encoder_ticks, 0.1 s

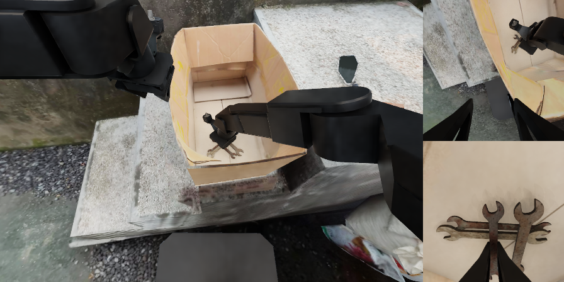R joints -55 2 108 -40 -83 0 53, 572 -19 -206, -5 3 -100, 71 -70 -6, 8. L joints 84 -38 -93 123 92 73 -68, 507 147 139, 19 -3 -98, -21 -98 -1, 49. Torso joints 13. Base. Camera 218 25 437, 50 0 -86, 0 -100 0
1417,2068,3276,1593,1108,2048,2652,8,3004,1617,984,3443,3095,2877,1270,49,13,0,0,2048

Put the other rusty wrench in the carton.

1417,2068,3273,1593,1109,2048,2652,0,3004,1617,984,3443,3095,2877,1270,50,13,0,0,2048
